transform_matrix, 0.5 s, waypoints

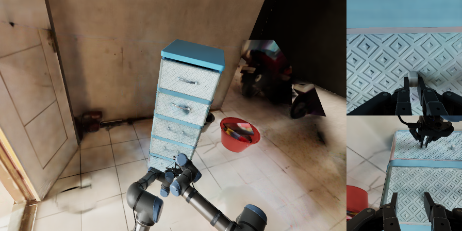R 579 -146 437, 60 -22 -77, 28 96 -6, 39. L 721 -132 132, 92 -31 -22, -32 -95 0, 14. Camera -272 144 1465, 81 -14 -57, -5 -98 17
right matrix: -0.748 0.284 0.600 0.579 0.184 0.957 -0.225 -0.146 -0.638 -0.058 -0.768 0.437; gripper: 0.039
left matrix: 0.210 -0.316 0.925 0.721 -0.066 -0.949 -0.309 -0.132 0.975 0.004 -0.221 0.132; gripper: 0.014

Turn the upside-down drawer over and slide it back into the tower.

right matrix: -0.748 0.284 0.600 0.579 0.183 0.957 -0.225 -0.146 -0.638 -0.058 -0.768 0.436; gripper: 0.040
left matrix: 0.212 -0.315 0.925 0.725 -0.066 -0.949 -0.308 -0.133 0.975 0.004 -0.222 0.132; gripper: 0.005
